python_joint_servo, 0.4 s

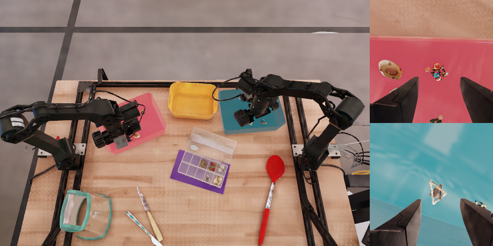R joints -43 97 56 -50 -1 18, 183 -265 45, -3 0 -100, 48 -88 -1, 35. L joints 27 83 42 -49 -1 90, 99 270 48, 1 -1 -100, -44 90 -2, 39. Camera -294 14 1052, 41 0 -91, 0 -100 0
right.servo_j([-0.757, 1.699, 0.970, -0.872, -0.015, 0.307])
right.gripper.move(0.035)
left.servo_j([0.470, 1.455, 0.738, -0.855, -0.010, 1.575])
left.gripper.move(0.039)

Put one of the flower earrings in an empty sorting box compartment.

right.gripper.move(0.034)
left.servo_j([0.473, 1.467, 0.725, -0.832, -0.009, 1.608])
left.gripper.move(0.040)
